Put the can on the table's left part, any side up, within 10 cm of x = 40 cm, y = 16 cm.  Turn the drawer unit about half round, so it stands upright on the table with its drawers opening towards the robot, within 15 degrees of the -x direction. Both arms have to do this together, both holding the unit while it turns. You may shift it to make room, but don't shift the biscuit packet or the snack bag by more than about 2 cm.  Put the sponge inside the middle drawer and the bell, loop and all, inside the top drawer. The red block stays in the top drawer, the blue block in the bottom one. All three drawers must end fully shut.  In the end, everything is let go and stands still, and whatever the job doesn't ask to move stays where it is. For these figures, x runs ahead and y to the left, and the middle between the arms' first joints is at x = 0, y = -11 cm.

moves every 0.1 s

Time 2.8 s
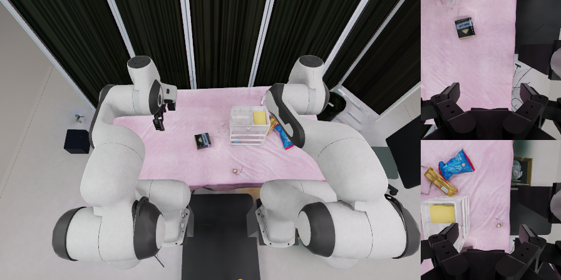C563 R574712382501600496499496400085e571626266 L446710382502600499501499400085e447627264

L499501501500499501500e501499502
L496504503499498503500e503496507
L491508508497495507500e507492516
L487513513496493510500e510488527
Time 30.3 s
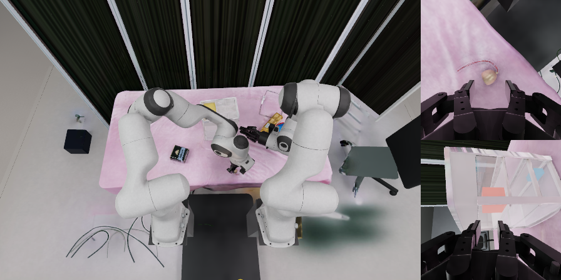C563 R539788414415520549517598490026e582656368 L530816367500600499430499428045e438683379

L501524502500503500500
L501527502
L502524502
L502520501
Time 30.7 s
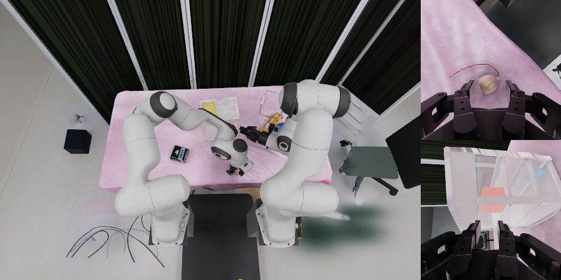C563 R539788414415520549517598490026e582656368 L530826367499600499429499430045e440690381

L502512501
L501508501
L501503501500500500460
L501502500500500500460
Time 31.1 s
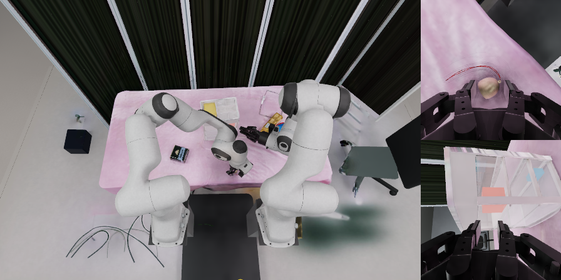C563 R539788414415520549517598490026e582656368 L530828367499600499429499430037e441692381

L501501500500500500460
L501500500500500500468
R496502500 L498488501501501500473
R493504500 L496474503501502500473
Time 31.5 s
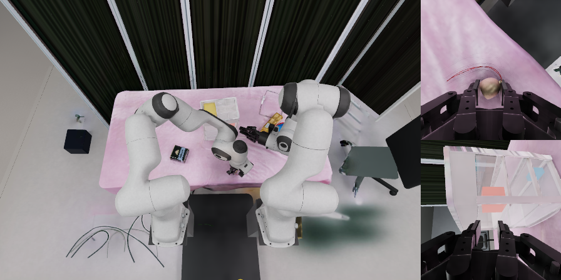C563 R538788414415520549517598489026e581657369 L530826367500600500428500431027e440690381

R481510500 L490464507502503501473
R473514501 L485464510502504502490
R467516500 L484468509502505502490
R480510501 L490480505501503501490
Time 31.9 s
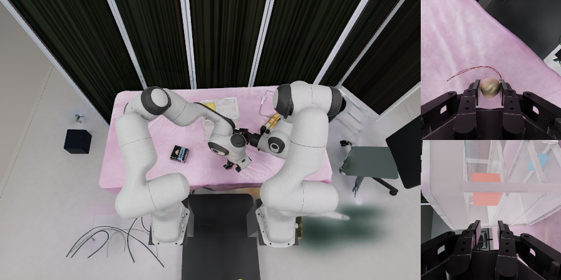C563 R527793414415520549517598489026e577661372 L525812371498600503424501435027e435677378

R483509502 L489479507502503501490
R480510502 L486477508503505501490
R470515501 L481468512504506501490
R478512501 L485476508503504501490
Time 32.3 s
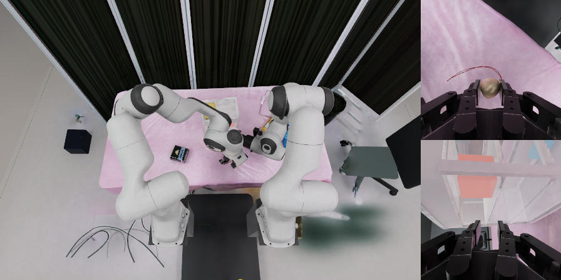C563 R518797414415520549517598489026e574665374 L519803375497600508420503440027e430666373

R488505504 L488479507501504501490
R493502506 L487477509502505501490
R487503505 L482468513504506501490
R489504504 L485476508503504501490
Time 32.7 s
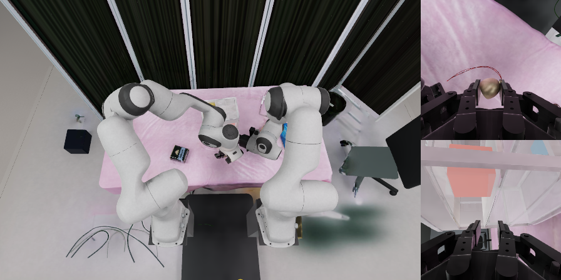C563 R513799415415520549517598489026e572667375 L513793379496599513416504446027e425657366

R492502504 L488480506501504501490
R495500506 L489477511502505501490
R494500506 L484472514504505501490
R494501505 L482473514504506501490
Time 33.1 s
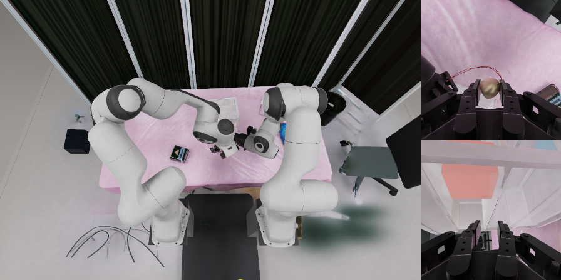C563 R511799417415520549517598490026e570667375 L508783384496598517412505453027e421648358

R496501503 L486476514503506501490
R498501502500501500475 L491481519502505501490
R500501501500501500475 L494487519502504501490
R500501500500501499479 L499496518501503501490
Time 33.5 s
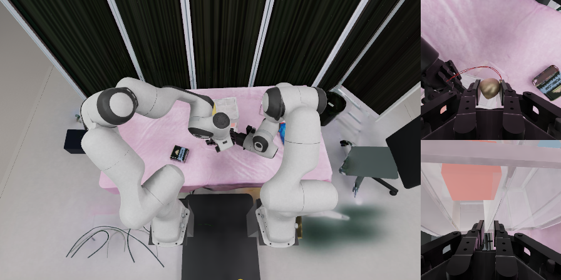C563 R510798418415519550516598490014e570667375 L504777391496598521409505459027e418644352

R501503499499500498486 L502498519502503501490
R501503495499500498486 L502500520501503501490
R501503491499500498486 L502501519501503500490
R502503479 L502501520501502500490
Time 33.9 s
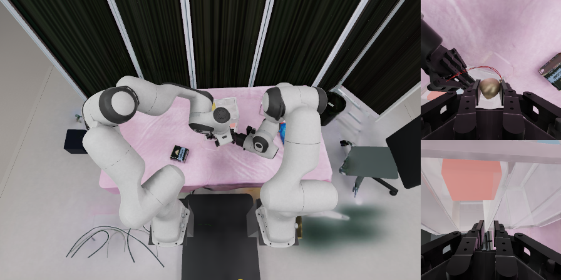C563 R510798416416520550517598489014e570667375 L504776399496597523407505463027e419645354

R503503470 L502501520502503500490
R504503465 L503500520502503501490
R504503469 L502500518502502501490
R503503480 L501501512
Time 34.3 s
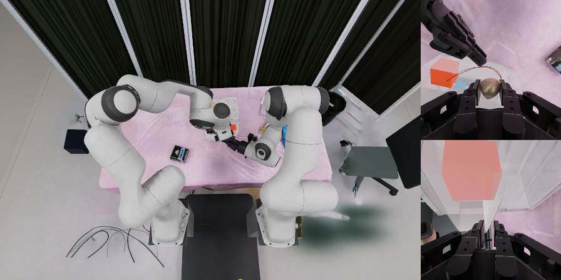C563 R511798405416520550516598489014e571666374 L505776407496597525406505466027e419647356

R502503484 L502501509500502500490
R502503485 L501501509
R503503482 L501500511501501500490
R503503485e491501501 L501501508
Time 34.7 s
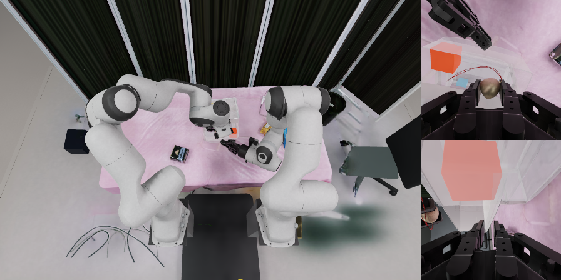C563 R512798399416520550517598489014e572666374 L505776410496597526405505468027e419648357

R502503489e489501501 L502500505
R502503491 L502500505501501500490
R502503491 L501501505
R502503491 L500501506
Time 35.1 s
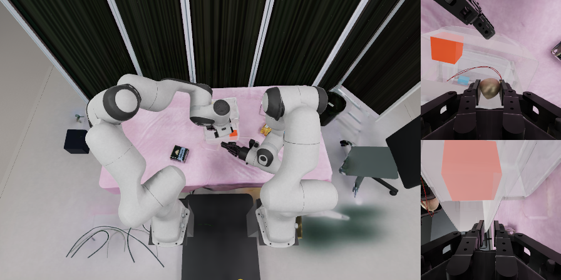C563 R512798396416520550517598489014e570666374 L505776412496596527405505469027e419649357

R502503491 L501501506500501500490
R502503493 L501500504
R502503495e491502501
R502503498e490502501
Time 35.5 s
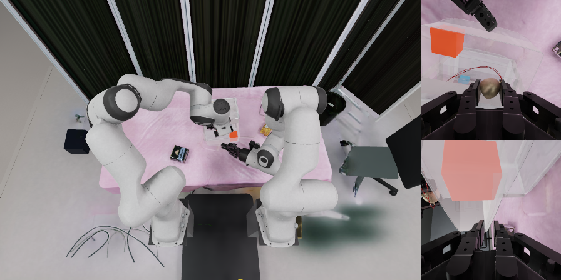C563 R513798394416520550517598489014e569666375 L505776413496596527405505470027e419649358

R501503499
R501503499
R501503499
R501503499
R501503499
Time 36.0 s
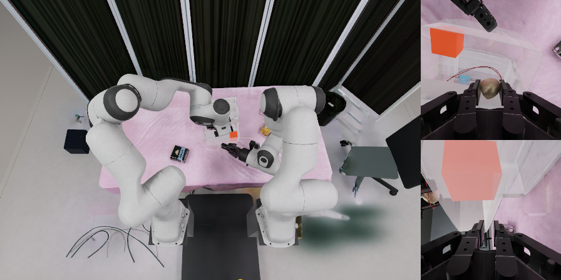C563 R513798394416520550517598489014e568666374 L505776413496596527405505470027e419649358

R501503499
R501502499
hold
hold
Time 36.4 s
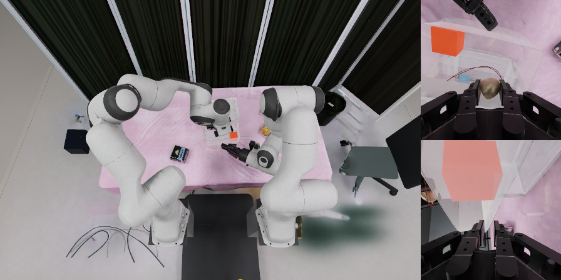C563 R513799394416521550518598489014e567666374 L505776413496596527405505470027e419650358

hold
L499506498497498499490
L498512495494495499490
L497524494491494498490
L498530494490494498490
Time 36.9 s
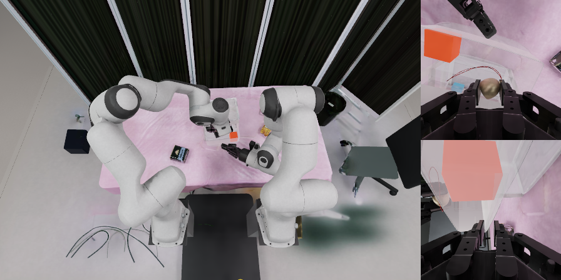C563 R513799394416521550518598489014e567666374 L504781411496598520407504463027e418653360

L499533496493496498490
Re491501500 L500532500
Re489501500 L501523502
L502517501
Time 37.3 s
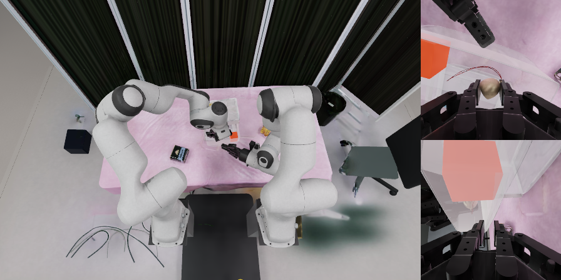C563 R513799394416522550518598489014e565666374 L504795410497599513408503460027e418663367

L500507502
L500503502
L500501501501500499514
L501500500501500499511
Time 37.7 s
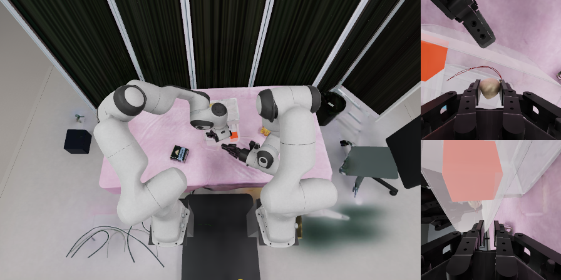C563 R513799394416522550518598489014e564666374 L504796410498599513409503460030e418664368

Re494501500 L500498500500500500511
Re492501500 L500496500500500500505
L500481500
L499467501
